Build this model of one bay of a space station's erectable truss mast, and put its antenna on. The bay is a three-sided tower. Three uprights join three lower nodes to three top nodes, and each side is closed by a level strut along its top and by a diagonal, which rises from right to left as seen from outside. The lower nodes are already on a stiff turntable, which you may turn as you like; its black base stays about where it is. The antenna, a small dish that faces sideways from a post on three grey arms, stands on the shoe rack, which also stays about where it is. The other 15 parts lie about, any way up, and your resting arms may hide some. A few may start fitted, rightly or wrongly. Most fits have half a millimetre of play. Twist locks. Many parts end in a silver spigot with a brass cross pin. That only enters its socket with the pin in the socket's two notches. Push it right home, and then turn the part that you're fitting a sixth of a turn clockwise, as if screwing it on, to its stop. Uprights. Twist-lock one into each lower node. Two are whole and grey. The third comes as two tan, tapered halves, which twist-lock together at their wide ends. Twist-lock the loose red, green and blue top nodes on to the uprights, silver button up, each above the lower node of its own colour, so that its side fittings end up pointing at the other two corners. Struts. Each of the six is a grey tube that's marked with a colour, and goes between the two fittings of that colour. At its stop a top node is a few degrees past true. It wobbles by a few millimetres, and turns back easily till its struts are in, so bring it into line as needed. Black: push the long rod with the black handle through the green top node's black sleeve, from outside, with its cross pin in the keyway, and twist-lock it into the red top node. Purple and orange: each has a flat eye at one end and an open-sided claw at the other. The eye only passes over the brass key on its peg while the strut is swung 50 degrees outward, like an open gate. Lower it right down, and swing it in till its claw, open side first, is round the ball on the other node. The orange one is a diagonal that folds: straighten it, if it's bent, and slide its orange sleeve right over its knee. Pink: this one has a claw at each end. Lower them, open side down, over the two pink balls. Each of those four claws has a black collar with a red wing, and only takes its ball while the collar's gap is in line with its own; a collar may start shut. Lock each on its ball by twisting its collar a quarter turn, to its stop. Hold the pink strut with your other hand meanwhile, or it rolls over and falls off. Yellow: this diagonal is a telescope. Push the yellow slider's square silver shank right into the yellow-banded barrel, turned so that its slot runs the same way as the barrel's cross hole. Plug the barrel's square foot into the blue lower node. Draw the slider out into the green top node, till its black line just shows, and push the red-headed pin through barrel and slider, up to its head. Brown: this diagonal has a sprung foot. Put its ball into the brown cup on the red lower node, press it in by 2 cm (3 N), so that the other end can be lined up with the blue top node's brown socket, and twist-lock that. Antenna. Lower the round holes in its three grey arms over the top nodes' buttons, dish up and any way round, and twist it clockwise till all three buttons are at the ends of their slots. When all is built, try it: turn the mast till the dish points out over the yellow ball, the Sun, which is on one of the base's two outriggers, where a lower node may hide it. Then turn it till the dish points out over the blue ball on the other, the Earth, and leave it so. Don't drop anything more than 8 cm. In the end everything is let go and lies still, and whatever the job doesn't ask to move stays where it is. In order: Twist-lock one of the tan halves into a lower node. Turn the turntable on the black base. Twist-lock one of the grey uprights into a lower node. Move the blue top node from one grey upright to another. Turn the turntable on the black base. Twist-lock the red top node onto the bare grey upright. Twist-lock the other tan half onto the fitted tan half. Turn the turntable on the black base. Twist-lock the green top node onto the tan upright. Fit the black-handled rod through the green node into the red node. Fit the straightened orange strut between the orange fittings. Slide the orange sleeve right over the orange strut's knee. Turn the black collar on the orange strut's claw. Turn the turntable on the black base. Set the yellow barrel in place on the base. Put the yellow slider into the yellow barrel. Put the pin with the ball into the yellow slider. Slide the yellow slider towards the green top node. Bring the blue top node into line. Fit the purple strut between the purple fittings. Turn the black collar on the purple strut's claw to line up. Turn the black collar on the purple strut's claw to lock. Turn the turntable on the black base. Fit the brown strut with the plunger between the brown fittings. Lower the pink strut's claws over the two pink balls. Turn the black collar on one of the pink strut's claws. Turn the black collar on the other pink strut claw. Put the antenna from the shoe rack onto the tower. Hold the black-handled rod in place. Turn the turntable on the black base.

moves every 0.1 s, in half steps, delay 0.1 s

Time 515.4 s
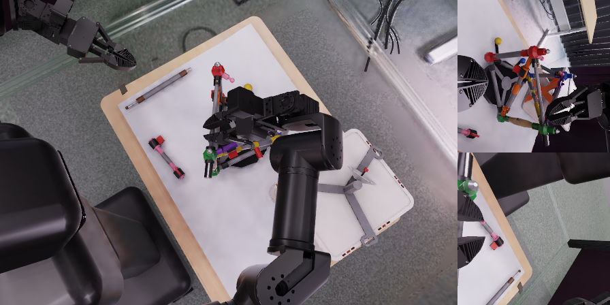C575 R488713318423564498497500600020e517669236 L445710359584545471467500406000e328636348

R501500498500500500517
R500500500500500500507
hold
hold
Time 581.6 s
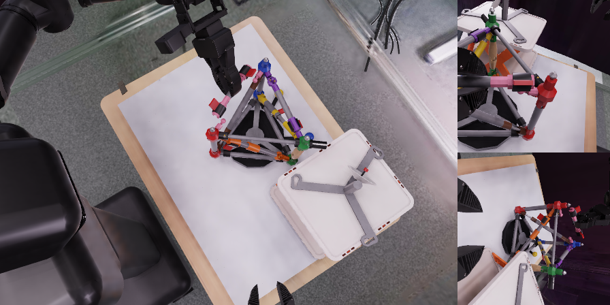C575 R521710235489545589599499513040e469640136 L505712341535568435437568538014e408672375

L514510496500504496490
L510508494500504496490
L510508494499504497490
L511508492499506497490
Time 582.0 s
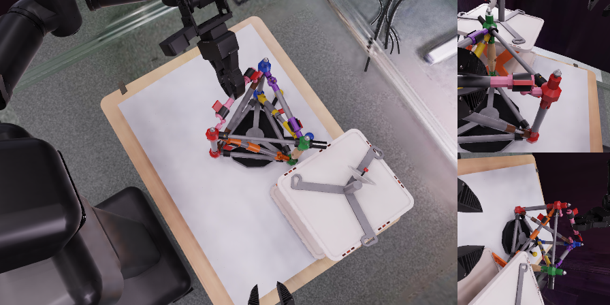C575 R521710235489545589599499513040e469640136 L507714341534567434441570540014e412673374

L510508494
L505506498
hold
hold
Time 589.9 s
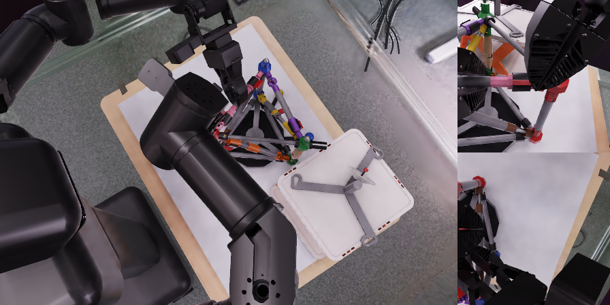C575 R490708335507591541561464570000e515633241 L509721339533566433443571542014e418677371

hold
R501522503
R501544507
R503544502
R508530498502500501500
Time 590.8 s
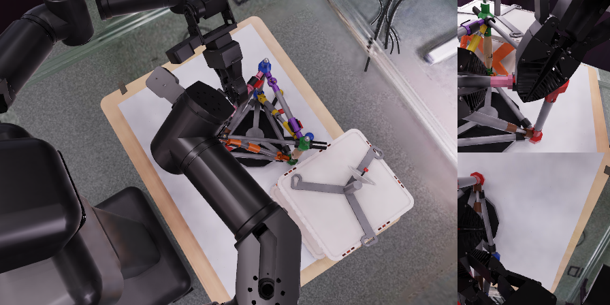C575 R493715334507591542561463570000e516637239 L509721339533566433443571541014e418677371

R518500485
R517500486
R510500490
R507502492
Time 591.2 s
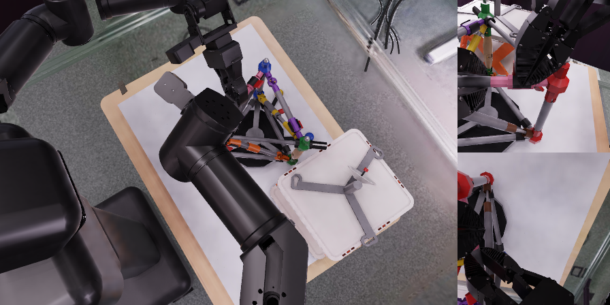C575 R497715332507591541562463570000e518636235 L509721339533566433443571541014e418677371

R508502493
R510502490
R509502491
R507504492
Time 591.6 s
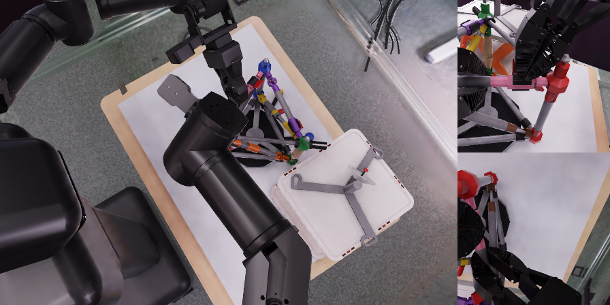C575 R498715330507591541562463570000e518636234 L509721339533566433443571541014e418677371

R507508492e506512494
R505506496e505514496
R502506497
R503504495
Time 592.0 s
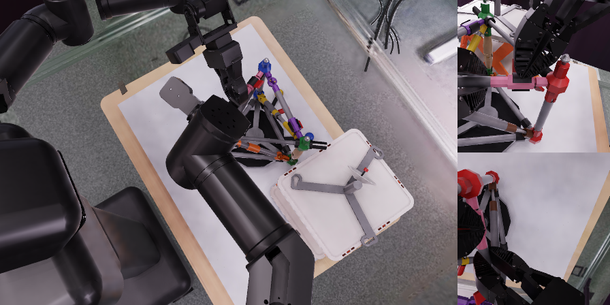C575 R499715330507590542561463570000e519637232 L509721339533566433443571541014e418677371

R503504495
R503504495
R503504495
R503504495
R503504495
R502504497
R494494499
R488484500
R489458491
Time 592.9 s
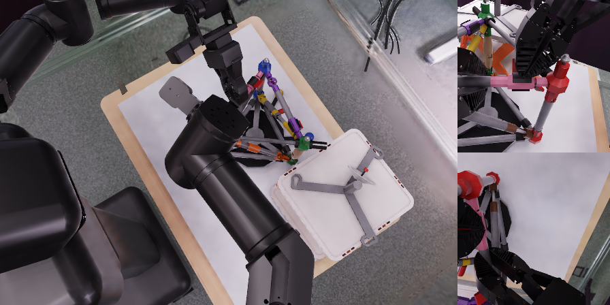C575 R499715329507591541562464570000e519637232 L509721339533566433443571541014e418677371

R490434481
R495452488
R496482500
hold
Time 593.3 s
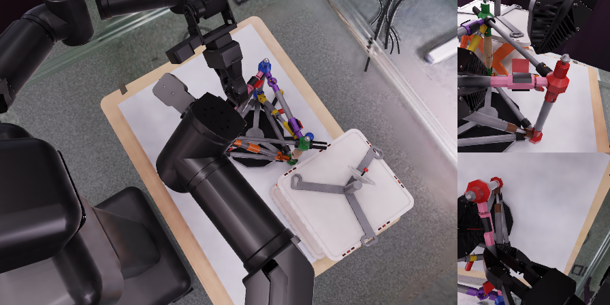C575 R498707327507591541562463570000e519632230 L509721339533566433443571541014e418677371

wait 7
R512470507506486494500
R526440515510474490500
R540434515512470486500
R540444515511470485500
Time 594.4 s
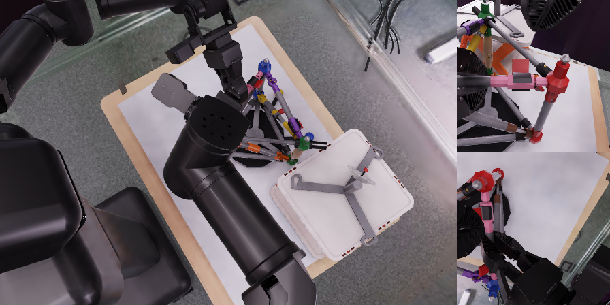C575 R500699329505588547550457575000e519628225 L509721339533566433443571541014e418677371

R540458515510472487500
R544462520511472488500e508506465
R545472518511472488500e510518469
R543482517510472490500
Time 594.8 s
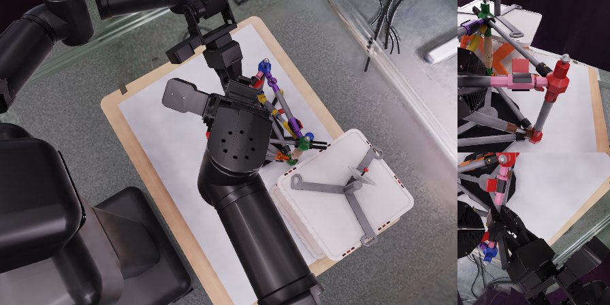C575 R507689334502583555527446580000e519625217 L509721339533566433443571541014e418677371

R540492518509472489500
R545496518511472488500
R541504516510472490500
R543510517510472490500
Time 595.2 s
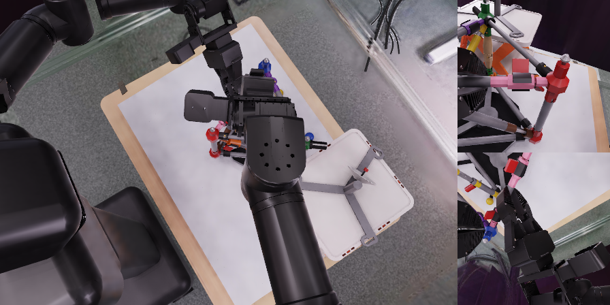C575 R513686338495579562503438579000e521629214 L509721339533566433443571541014e418677371

R539518517511472488500
R539524517511472488500
R535530515509472489500
R533534514509472489500
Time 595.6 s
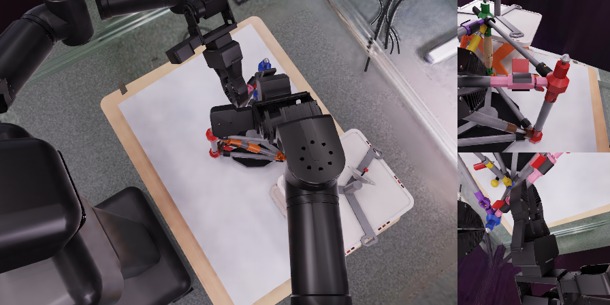C575 R519689342487574566480432571000e522635217 L509721339533566433443571541014e418677371

R530542512511472488500e502544533
R529546509511472488500e500546537
R523546508509474491500
R520540509509478491500
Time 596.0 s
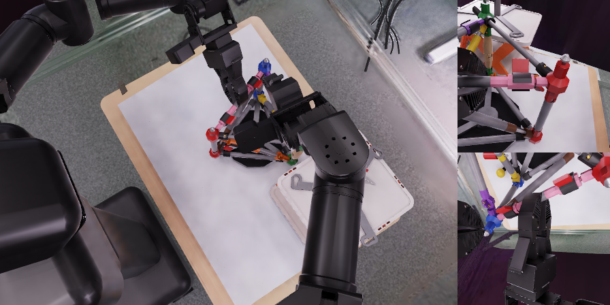C575 R523697344478570568459430558000e522642224 L509721339533566433443571541014e418677371

R518534505506484494500
R512528502505488496500
R511524501503490495500
R507522499502492497500
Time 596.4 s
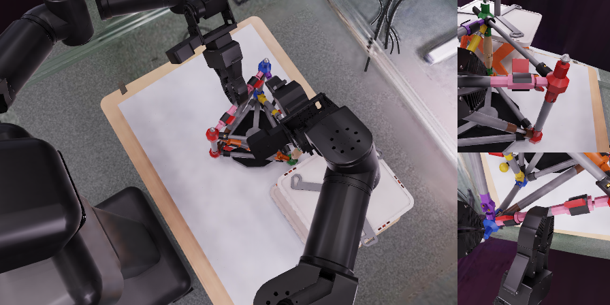C575 R525703346473567569449429549000e521645231 L509721339533566433443571541014e418677371

R505518498502494497500
R506518497502494497500
R505516498501494498500
R505516498501496498500
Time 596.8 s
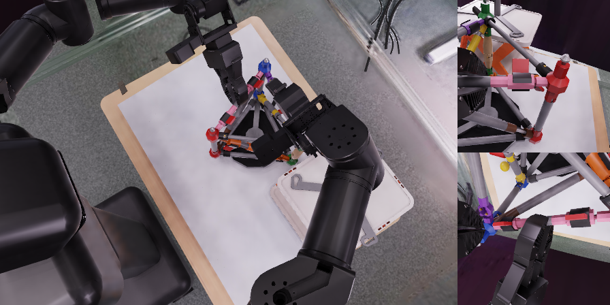C575 R526706346470566569445429544000e520647233 L509721339533566433443571541014e418677371

R505518498502496497500
R504514497
R505508498
R505504498
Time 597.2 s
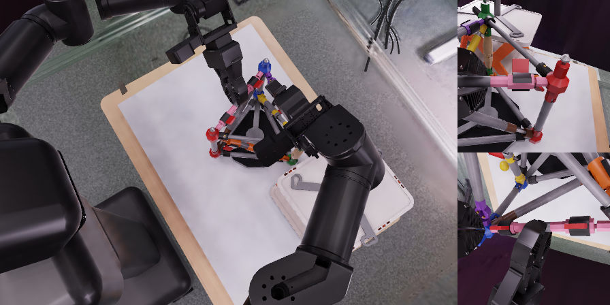C575 R526708346469566569443429542000e520647235 L509721339533566433443571541014e418677371

R505506496
R503506495
R504506497
R501502498
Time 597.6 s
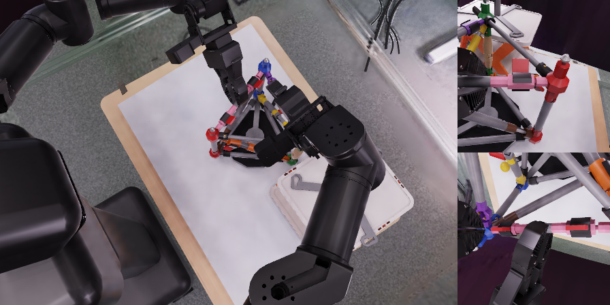C575 R526708346470566569443430542000e520648235 L509721339533566433443571541014e418677371

hold
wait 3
R497522510
R492542518499498502500
R487542520
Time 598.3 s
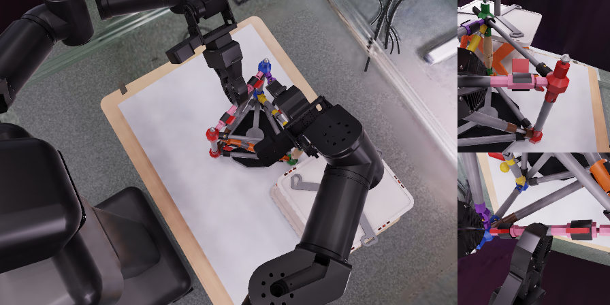C575 R526711347469566569443430542000e519648236 L509721339533566433443571541014e418677371

R488526518
R486508517
R483498514
R479494513
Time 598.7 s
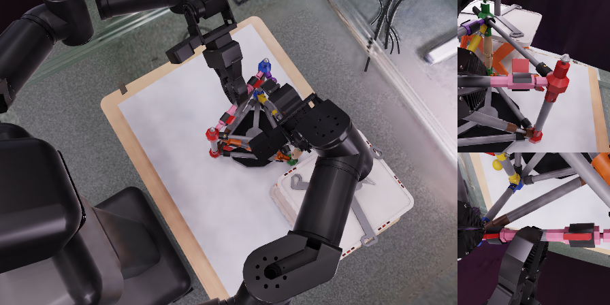C575 R523715350469566568443430542000e517651240 L509721339533566433443571541014e418677371

R477492517
R476494519
R477496517
R485498510
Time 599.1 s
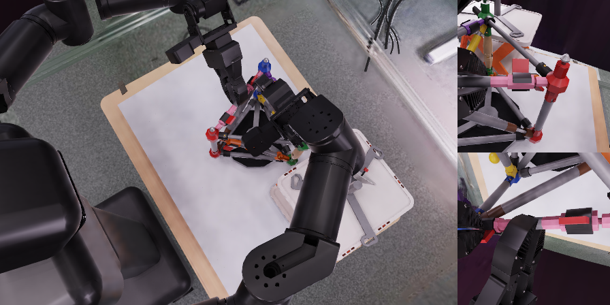C575 R519715353469566568443430542000e517651241 L509721339533566433443571541014e418677371

R488498509
R487498511e499514502
R484498512e499516502
R486498508
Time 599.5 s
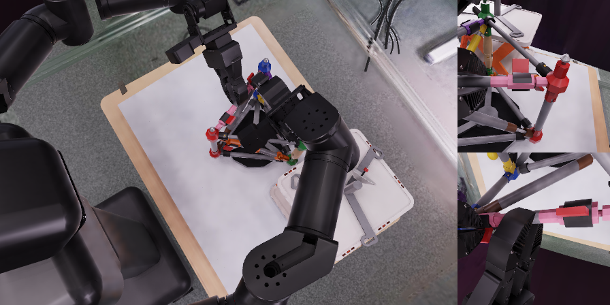C575 R518715355469567568443430543000e517652241 L509721339533566433443571541014e418677371

R489500508
R489504508
R490504506
R492504502
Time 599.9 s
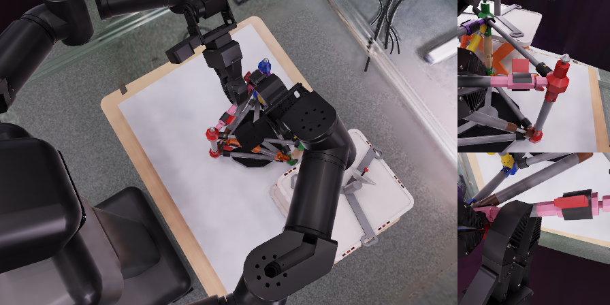C575 R516715356469566569443429542000e517653241 L509721339533566433443571541014e418677371

R493506501
R493506501
R493504501
R496504500
R496504500
R493504501
R493506501
R502496492
R511486485
R518468467
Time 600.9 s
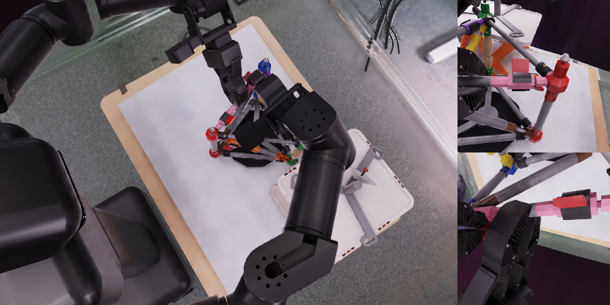C575 R516715355469566568443430542000e517653240 L509721339533566433443571541014e418677371

R523450458
R515464474
R500484496
R495498502
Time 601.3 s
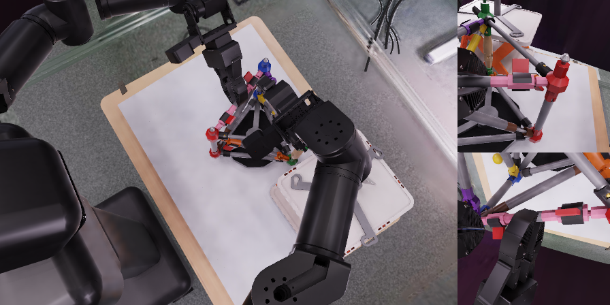C575 R520709349469566568443430542000e520650235 L509721339533566433443571541014e418677371

hold
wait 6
L500502500499500502514
hold
L500502500500500500517
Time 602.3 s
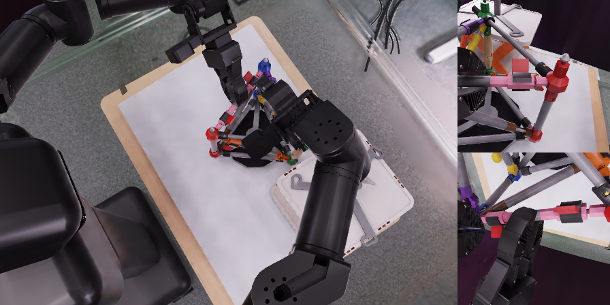C575 R519708349469566568443430542000e520650235 L508722339533566433442571541018e418677371

L503494499500500500510
L494476515498500499505
L486462533
L483458548
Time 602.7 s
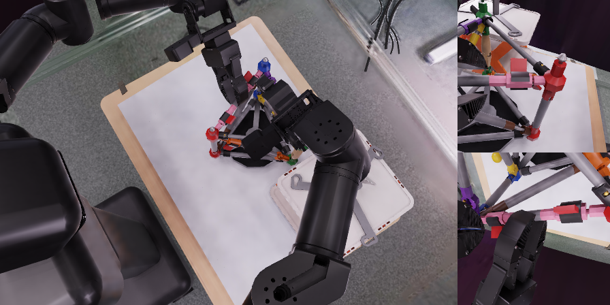C575 R519708349469566568443430542000e520650235 L507720341532566432443571541031e418676371

L484458546
L491476529
L498492512
hold
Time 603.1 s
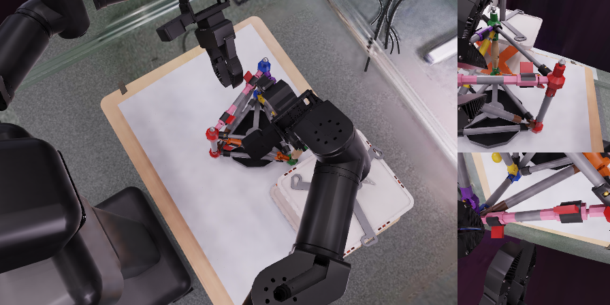C575 R519708349469566568443430542000e520650234 L504714348533566432443571541031e416672373

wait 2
R506482476498502495514 L487498502495492504500
R515464453497502489508 L476496505490484506500
R519450444498502487506 L468500505487482507500
R509466468500500491500 L479500500493490505500
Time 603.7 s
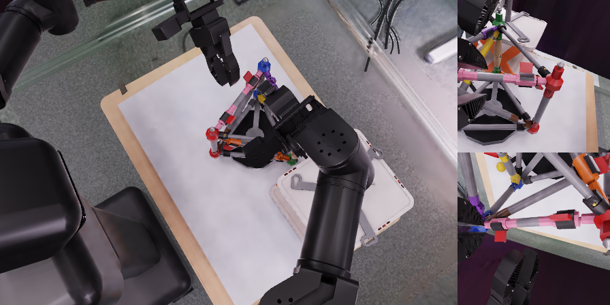C575 R522704343473569567440433544006e522647228 L502713349536564432438571533031e409672375

R509472464499500490506 L479498500493490505500
R513470448495502488506 L477496501487484507500
R520460440498502487505 L468500505486482508500
R509474464500500491500 L479502500493490505500
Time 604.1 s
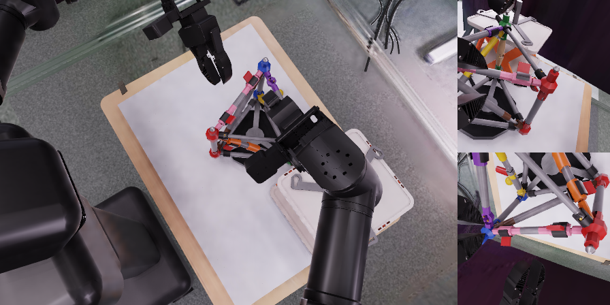C575 R524698333479572566436439546010e523643217 L497712350541560432432570521031e399672377

R512480461499502490508 L479502500493490505500
R517480445496502486508 L475498500488484505500
R524472436495502484506e498494437 L468500505486480508500
R512482461497502489500e498502462 L479502500492490507500
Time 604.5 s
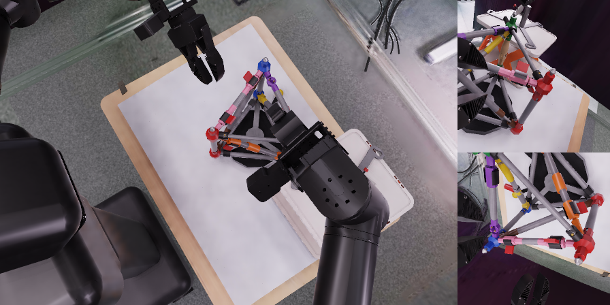C575 R528694323486575565431445548018e523640207 L492712350546557432427568508031e389671378

R512488461499502490509 L479502500493490505500
R519492442496502486509 L476498502488484505500
R527486430497502485507 L467502507486482508500
R513490459499500490500 L479502500492490507500
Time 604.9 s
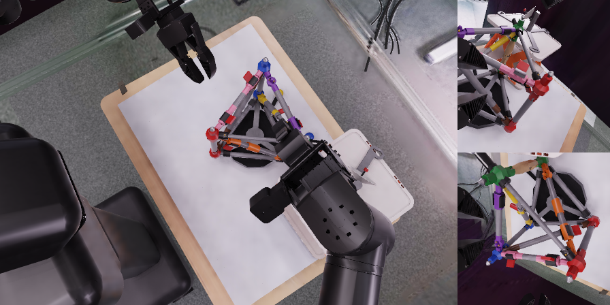C575 R532692313493577563428453550026e523640198 L488712351551554433424565496031e380669378

R518498460498502487510 L479502500493488505500
R526504446495502484510 L477498501488484505500
R534502434496504482507 L468502505486482508500
R518500460497502489500 L479502500492490507500
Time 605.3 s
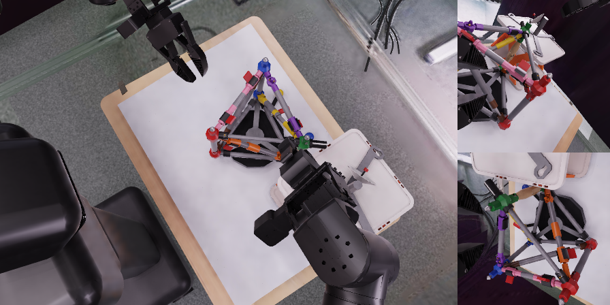C575 R537692302502579561424461553035e521639189 L483712352556551434423561483031e372666378

R520508463497502489511 L479502500493488505500
R532518454495502484510 L477498501488484505500
R541524443495504481508e488522459 L468502505486482508500
R521516466497502489500e493518476 L481502501492490507500
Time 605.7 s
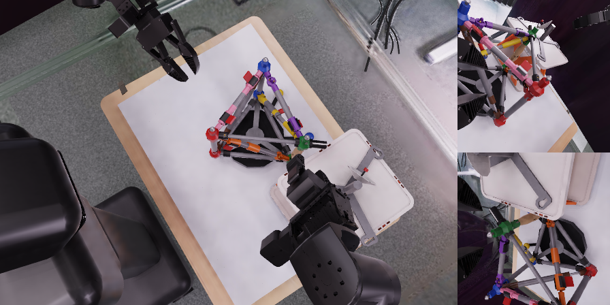C575 R543694293512580559422471555044e519640182 L479711353560549437423556470031e364662376

R525522475497502489500 L478502502492488507500
R542530471495502484500 L476498502489484508500
R548538463495502484500 L468500505488482509500
R527526476497502489500 L482500499491490504500
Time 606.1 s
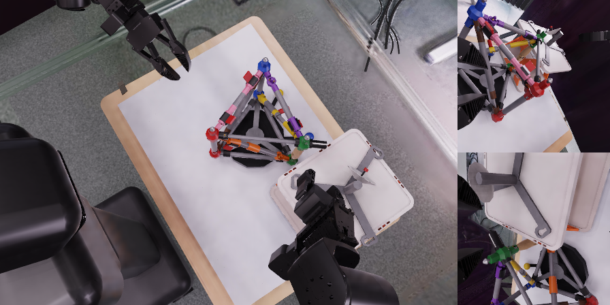C575 R551699286522580556420482557046e517643178 L474711354565547440424550458031e358658374

R529532484496502491500 L481502501491488504500
R544540488496502486500 L476500502488482505500
R553550484494504485500 L467502507488482509500
R532532488498502492500 L479502500492490507500
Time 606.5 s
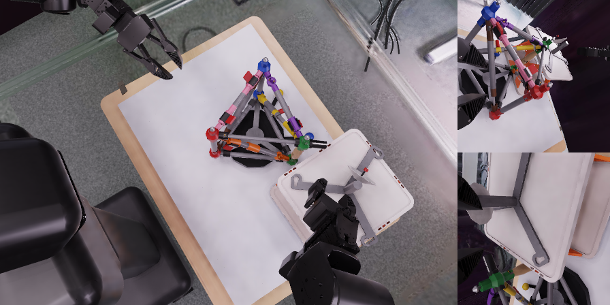C575 R559705283531578554419491558046e517645176 L469711355569545444428544446031e352653371

R532534495498502492500 L481500501493488505500
R548540499496504486500 L476498502488484505500
R552554501495504488500 L469502506486482508500
R532534500497502494500 L481502501492488507500
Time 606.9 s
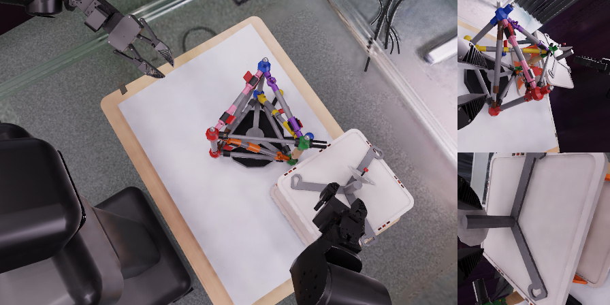C575 R568712283539576552420500560046e518648177 L465710355573544448432536436031e347649368

R511516497 L473500503489484508500
L462498506482476508500
L452502508480472512500
L454502504479472513500
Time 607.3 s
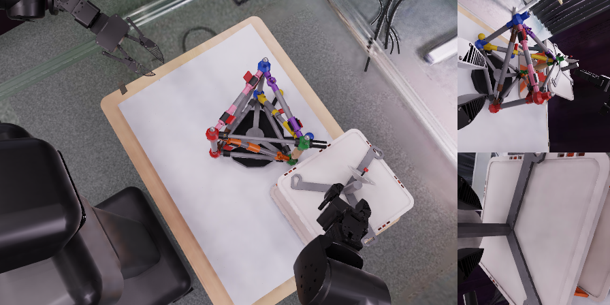C575 R571716283540576551420502560046e518649179 L459710357578543454441525423031e341643364

L459500504482474513500
L464502503485478510500
L470500501489482508500
L483502502493490505500
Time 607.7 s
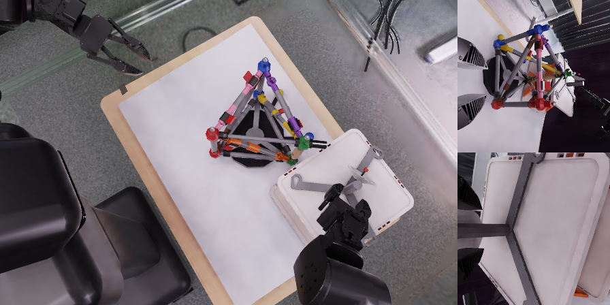C575 R571716283540576551420502560046e518649179 L451710358582544463454511412031e336635357

L487500502494492503500
L486500501494490503500
L485502503494490503500
L487502499494492503500
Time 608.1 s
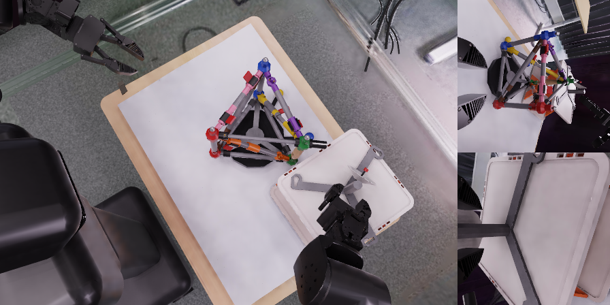C575 R571716283540576551420502560046e518649179 L448710359583545467460506408031e334632354

L488500500494492503500
L487500502495492504500
L487500502495492504500
L493500501
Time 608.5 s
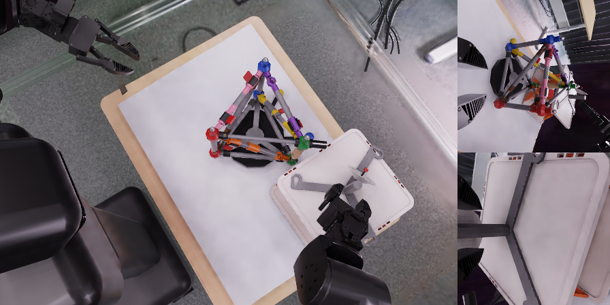C575 R571716283540576551420502560046e518649179 L445710359584546470465501406031e333630352

hold
hold
hold
R508518514
R517536528502498501500
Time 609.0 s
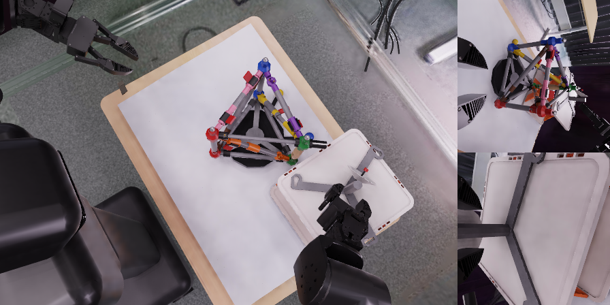C575 R571716283540576551420502560046e519649180 L445710359584546471467500406031e333629351

R515544527
R516540520
R513530518
R510528515
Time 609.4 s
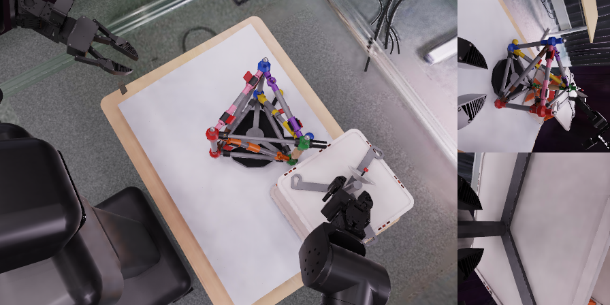C575 R575723289540576552420501560046e521651185 L445710359584546471467500406031e333629351

R506516506500500500460
R500508500499500502460
R498502499499500502463
R498502499500500500481
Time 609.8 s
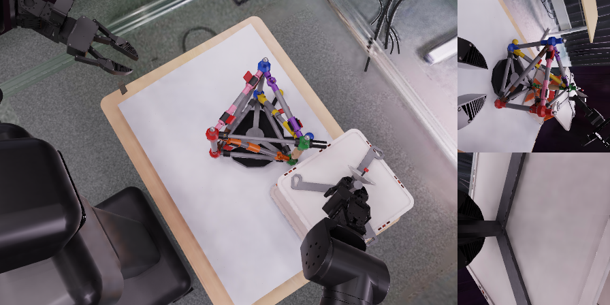C575 R576725290539576552420501560019e521652187 L445710359584546471467500406031e333629351

R498502499500500500480
R498502499500500500480
R496482495
R492462493
R496446495
